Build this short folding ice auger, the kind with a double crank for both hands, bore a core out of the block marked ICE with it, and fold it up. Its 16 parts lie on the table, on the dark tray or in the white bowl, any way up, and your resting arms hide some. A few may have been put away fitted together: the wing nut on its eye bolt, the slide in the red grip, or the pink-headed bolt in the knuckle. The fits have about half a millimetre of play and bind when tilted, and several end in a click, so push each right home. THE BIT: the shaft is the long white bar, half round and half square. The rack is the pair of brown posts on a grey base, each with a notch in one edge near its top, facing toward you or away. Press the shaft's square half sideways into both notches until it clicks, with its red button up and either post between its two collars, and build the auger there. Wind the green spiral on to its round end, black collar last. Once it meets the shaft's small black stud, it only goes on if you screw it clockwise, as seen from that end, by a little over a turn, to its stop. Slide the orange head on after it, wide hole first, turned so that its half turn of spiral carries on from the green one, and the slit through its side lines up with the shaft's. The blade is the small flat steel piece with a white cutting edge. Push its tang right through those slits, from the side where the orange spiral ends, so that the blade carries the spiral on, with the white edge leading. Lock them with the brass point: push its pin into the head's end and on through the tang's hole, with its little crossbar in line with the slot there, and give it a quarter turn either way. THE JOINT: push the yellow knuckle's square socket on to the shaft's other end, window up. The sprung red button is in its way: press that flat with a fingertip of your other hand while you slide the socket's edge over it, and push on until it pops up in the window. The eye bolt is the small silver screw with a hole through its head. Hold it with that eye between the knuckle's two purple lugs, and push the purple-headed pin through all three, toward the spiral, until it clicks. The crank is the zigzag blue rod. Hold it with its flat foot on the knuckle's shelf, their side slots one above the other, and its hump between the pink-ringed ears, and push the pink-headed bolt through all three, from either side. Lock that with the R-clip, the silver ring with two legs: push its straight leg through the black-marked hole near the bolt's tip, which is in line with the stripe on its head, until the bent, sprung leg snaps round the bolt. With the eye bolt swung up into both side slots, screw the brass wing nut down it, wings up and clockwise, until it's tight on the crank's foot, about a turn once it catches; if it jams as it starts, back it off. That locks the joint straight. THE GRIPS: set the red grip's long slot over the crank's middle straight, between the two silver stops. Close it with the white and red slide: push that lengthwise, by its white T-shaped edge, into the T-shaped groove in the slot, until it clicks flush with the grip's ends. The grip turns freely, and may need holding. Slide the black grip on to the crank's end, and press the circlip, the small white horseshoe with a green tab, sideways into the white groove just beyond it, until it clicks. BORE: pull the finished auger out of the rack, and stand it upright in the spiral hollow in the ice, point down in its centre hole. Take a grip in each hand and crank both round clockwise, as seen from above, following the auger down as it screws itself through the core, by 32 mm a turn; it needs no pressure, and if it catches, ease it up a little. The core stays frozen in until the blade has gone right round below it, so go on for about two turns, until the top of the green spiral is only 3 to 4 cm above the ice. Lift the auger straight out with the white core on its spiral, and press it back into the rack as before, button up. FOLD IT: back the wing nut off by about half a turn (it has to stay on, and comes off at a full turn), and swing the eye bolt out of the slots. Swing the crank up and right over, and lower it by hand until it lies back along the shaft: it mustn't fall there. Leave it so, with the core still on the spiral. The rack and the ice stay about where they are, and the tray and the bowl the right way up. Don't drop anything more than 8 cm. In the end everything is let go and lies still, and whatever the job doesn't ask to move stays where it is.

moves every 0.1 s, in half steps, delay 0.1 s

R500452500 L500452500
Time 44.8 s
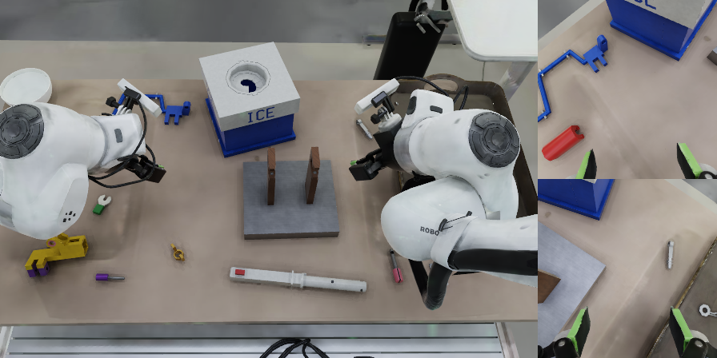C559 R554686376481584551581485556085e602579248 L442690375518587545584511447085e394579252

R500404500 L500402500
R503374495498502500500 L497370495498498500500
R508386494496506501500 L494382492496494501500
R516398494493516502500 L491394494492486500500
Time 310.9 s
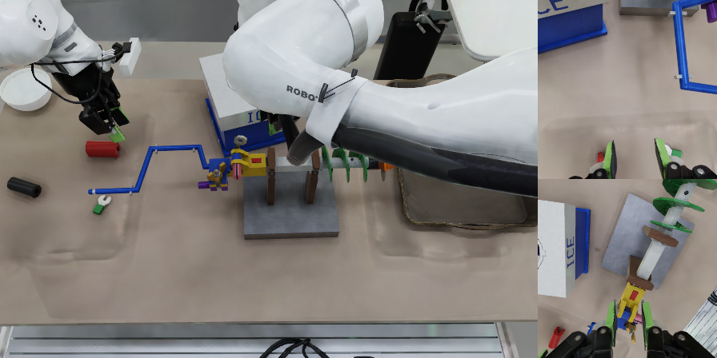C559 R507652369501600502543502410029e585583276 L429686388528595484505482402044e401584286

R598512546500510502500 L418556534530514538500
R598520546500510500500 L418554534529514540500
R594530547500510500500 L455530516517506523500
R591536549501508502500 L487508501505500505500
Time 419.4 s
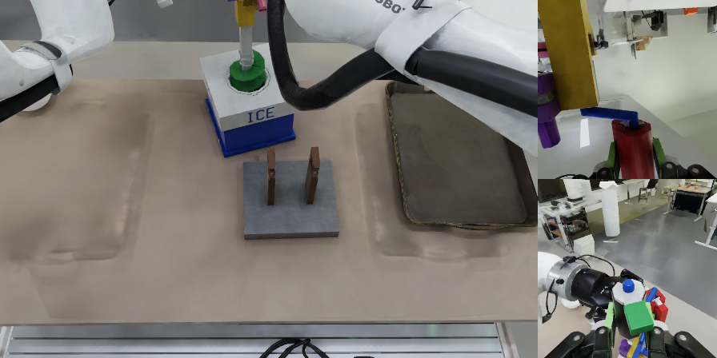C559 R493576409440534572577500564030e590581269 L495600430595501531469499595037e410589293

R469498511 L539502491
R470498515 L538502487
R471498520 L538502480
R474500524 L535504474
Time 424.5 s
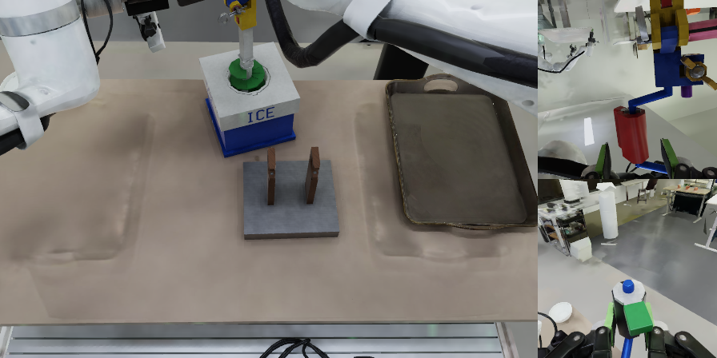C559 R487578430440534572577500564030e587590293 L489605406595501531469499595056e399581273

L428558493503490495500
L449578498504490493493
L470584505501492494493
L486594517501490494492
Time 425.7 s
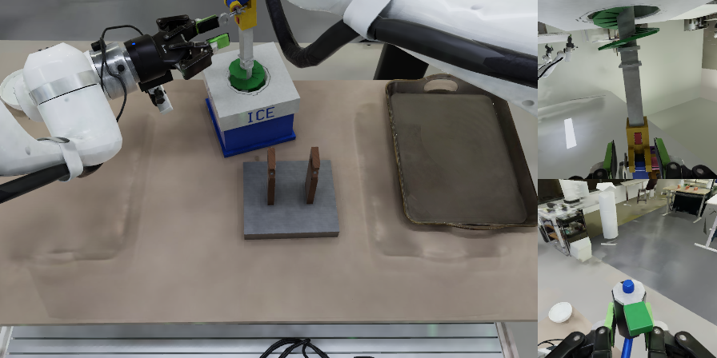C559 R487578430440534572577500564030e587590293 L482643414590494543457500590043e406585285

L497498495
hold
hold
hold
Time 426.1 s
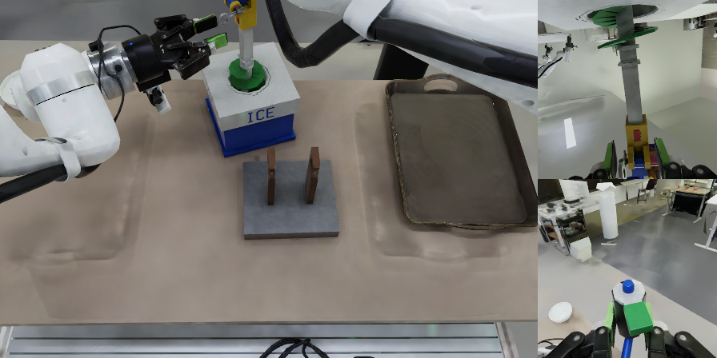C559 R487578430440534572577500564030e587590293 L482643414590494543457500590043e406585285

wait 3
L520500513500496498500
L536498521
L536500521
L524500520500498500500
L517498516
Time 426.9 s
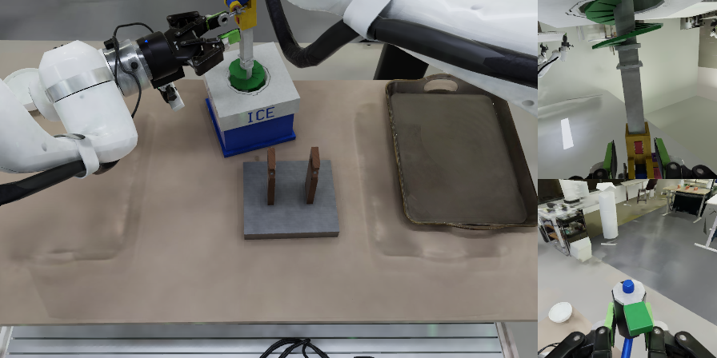C559 R487578430440534572577500564030e587590293 L488642416589493545455500589043e408586287

L521500513
L520500513
L514500512
L514498510
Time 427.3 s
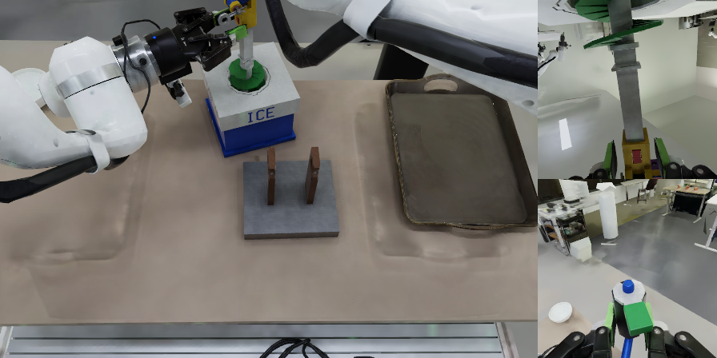C559 R487578430440534572577500564030e587590293 L491642419589493546454500589043e410587289

L516500510
L514500510
L514500510
L511500507
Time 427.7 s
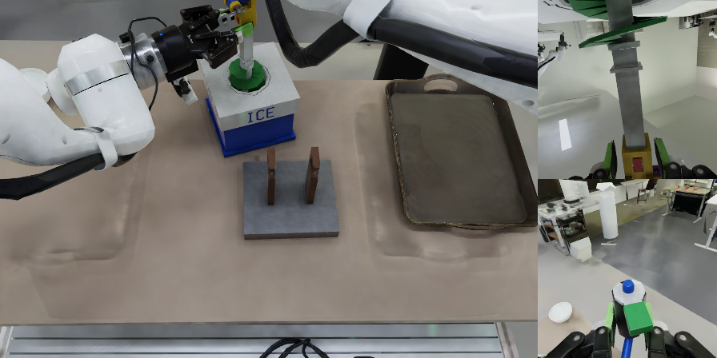C559 R487578430440534572577500564030e587590293 L494642420589493546454500589043e411588290

L505500505
hold
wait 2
L501500504
L501498504
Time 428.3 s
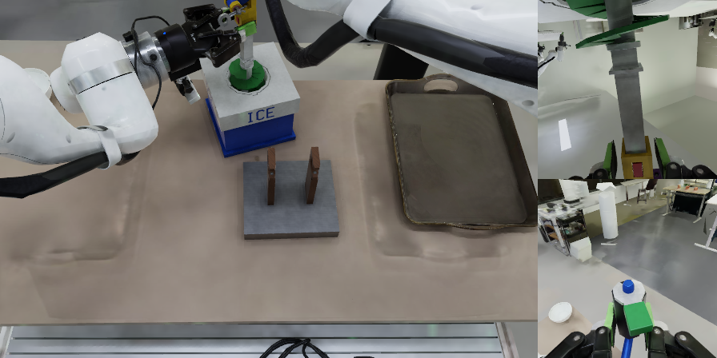C559 R487578430440534572577500564030e587590293 L495642421589493546454500589043e412588291

hold
hold
hold
hold
L500502500500500500460
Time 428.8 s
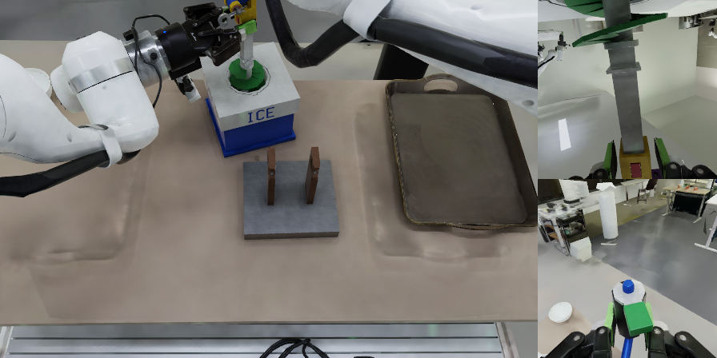C559 R487578430440534572577500564030e587590293 L495642421589493546454500589043e412588291

L500500500500500500460
L500500500500500500460
L500500500500500500469
L500500500500500500469
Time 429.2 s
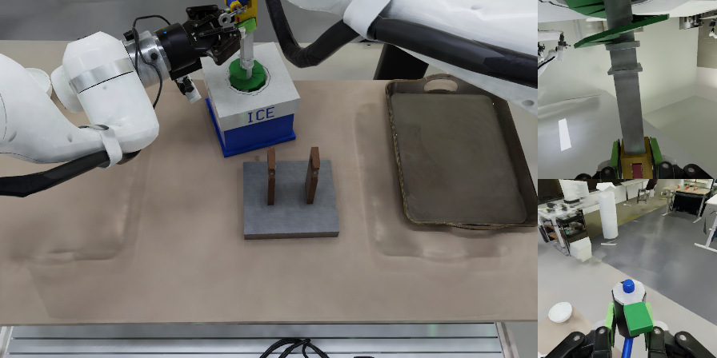C559 R487578430440534572577500564030e587590293 L495642421589493546454501589031e412589291

L500500500500500500469
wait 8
R498500500500502500514
R498500500500502500513
R498500501500500500526
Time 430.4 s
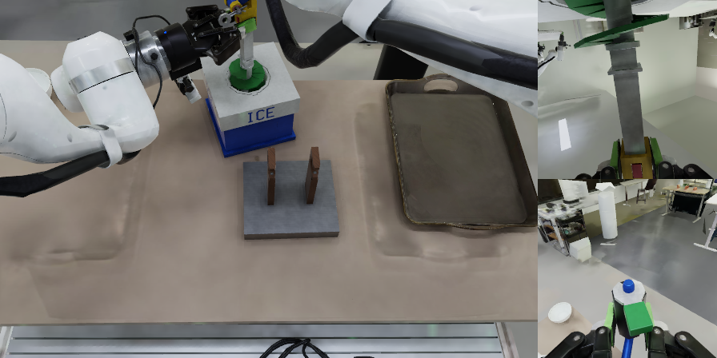C559 R487578430440533573577500563036e587590293 L495642421589493546454501589031e412589291

R500504502500498500519
R513498487498498500510
R526486467
R538482454
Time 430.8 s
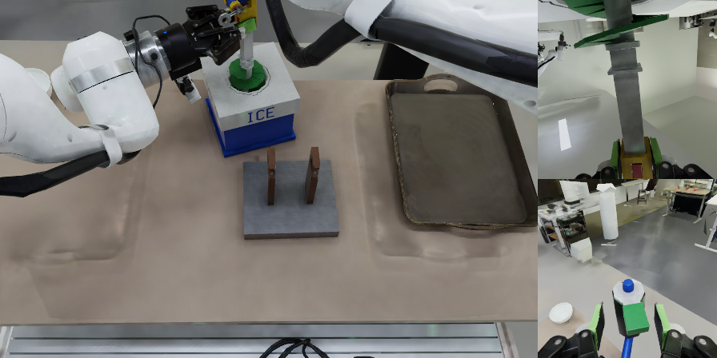C559 R490576428439533572577501564056e588588289 L495642421589493546454501589031e412588291

R536486453
R532490460 L501490496502498500490
R531488464 L502482492
R521494474 L500480490
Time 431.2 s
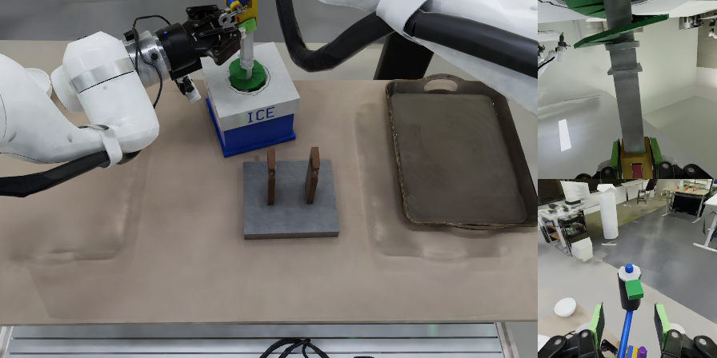C559 R496572420439534572577501564056e591584279 L495642421589493546454500589031e412588291

R507502489 L499470494
R500506502 L500466498
R499504504 L502464500
L502474499
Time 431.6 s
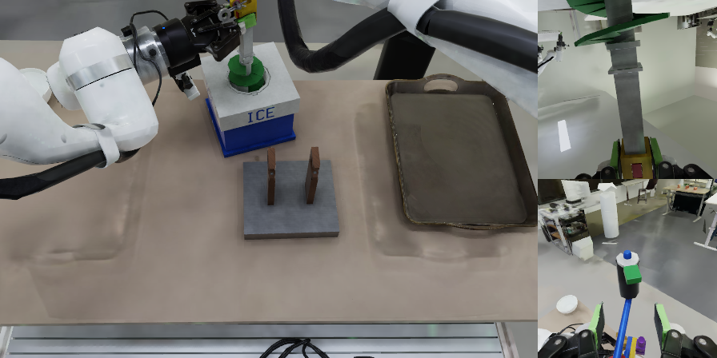C559 R498572417439534572577501564056e591582275 L495637420588493547453500588031e411587289

L500480498
L500478498
L500472498
L500472500
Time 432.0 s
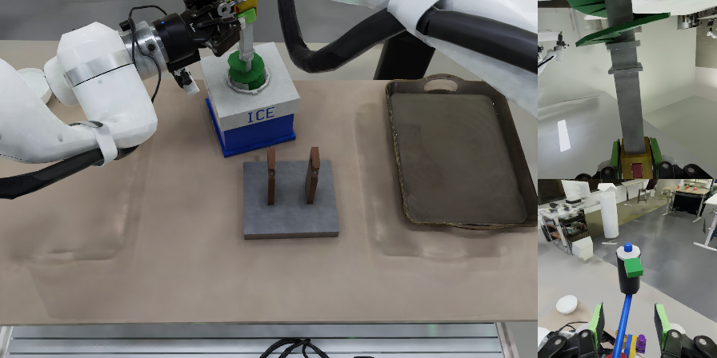C559 R498572418439534572577501564056e591582275 L495635420588493547453500588031e410587287

L502472499
L502476499
L502482499
L500486500
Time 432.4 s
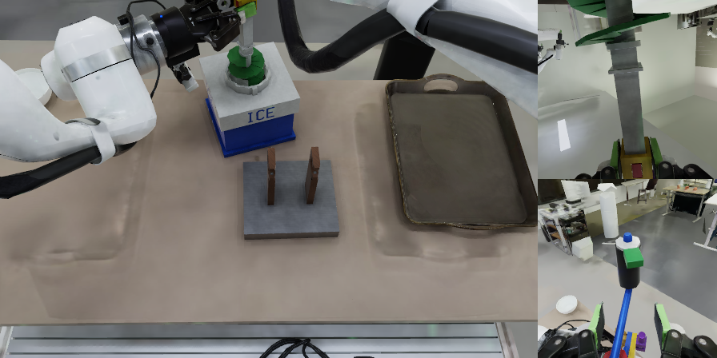C559 R498572418439534572577501564056e591582275 L495632420588493547453500588031e410586287

L500488500
L500488500
L500488500
L500488500
L500490498
L500494498
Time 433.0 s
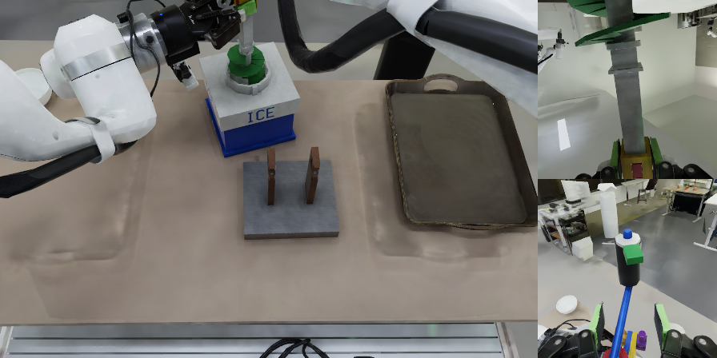C559 R498572418439534572577501564056e591582275 L495631420588493547453500588031e409586287

hold
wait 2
R525486471
R551472440
R577484418492508500500
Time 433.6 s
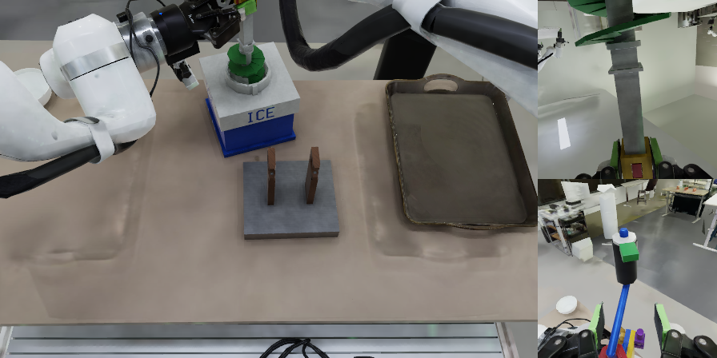C559 R503569413440533572577500564056e590581268 L495631420588493546453500589031e409586286

R585508422483516502500
R599540438471528501500 L500468500
R608550437465532502500 L500438500
R611550432463536499494 L500418502
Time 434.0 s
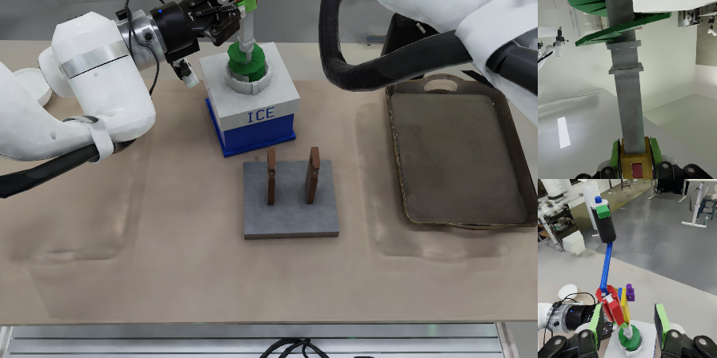C559 R519573400450544574585511551056e588580248 L495627420588492546454500589031e409585285

R609550432465534500494 L501426502
R611552434463534499493 L501434502
R611550434463534501500 L501430502
R600552434465534502495 L504434474506500510490
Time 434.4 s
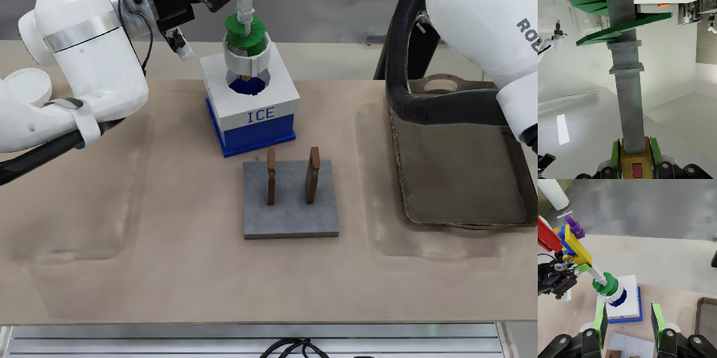C559 R546585385471566569596522519047e583585230 L495608420588492546454500589031e405583279

R589558431467534502500 L507444446514500520490
R566570430467532502495 L508468432526498537490
R550578428467530500500 L504488439536498548490
R540584429469528501495 L503506453537502552490
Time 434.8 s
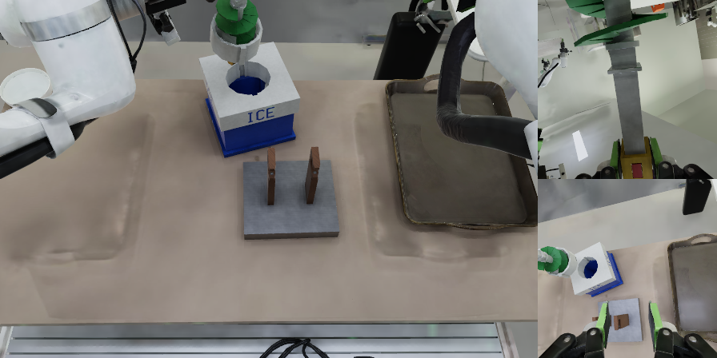C559 R561600371486582555596524488042e579589222 L496600407588505546457472585031e401580271

R535584430471530501500 L504508460537506550490
R533586430468530503495 L500508465537508552490
R533586430468530503500 L502510466537510550490
R533584430468528503495 L504514468537512550490
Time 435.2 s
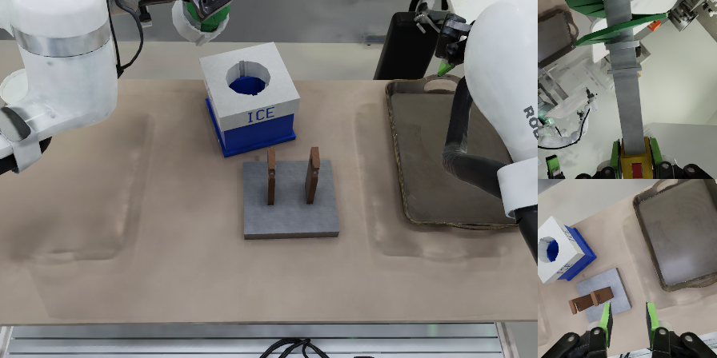C559 R568616358494592539591521464037e576592218 L497601400587522545476440576031e398579265

R533586430471528501500 L501514469537514550490
R531586429471530501495 L500514473535518550490
R531586429469530501500 L498516473533522549490
R531584429468528503500 L498520475533524549490
